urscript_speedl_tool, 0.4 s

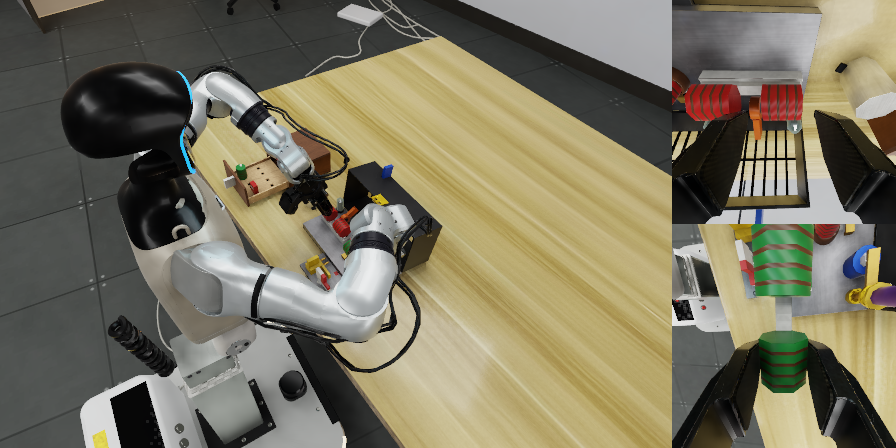R 58 669 460, -20 96 18, 89 11 44, 30. L -29 710 660, 31 93 19, -54 0 84, 46. Camera 790, 0 76 65, 100 0 0

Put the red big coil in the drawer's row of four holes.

speedl(in_tool([0.000, 0.000, 0.000, 0.00, 0.00, 0.00]), a=5) # right
rq_move(255) # right
speedl(in_tool([0.003, 0.001, 0.035, 0.00, -0.01, 0.00]), a=5) # left
rq_move(110) # left
